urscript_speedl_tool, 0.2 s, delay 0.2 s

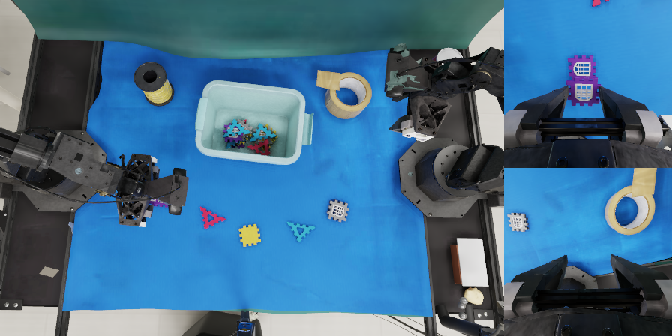R 317 629 257, -22 97 4, 19 0 98, 60. L -219 755 99, 8 100 -1, -10 0 -99, 44. Camera 819, 2 98 21, 100 -2 0

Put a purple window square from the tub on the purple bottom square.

speedl(in_tool([0.000, 0.000, 0.000, 0.00, 0.00, 0.00]), a=5) # right
rq_move(0) # right
speedl(in_tool([-0.002, 0.002, 0.000, 0.00, 0.00, 0.00]), a=5) # left
rq_move(98) # left
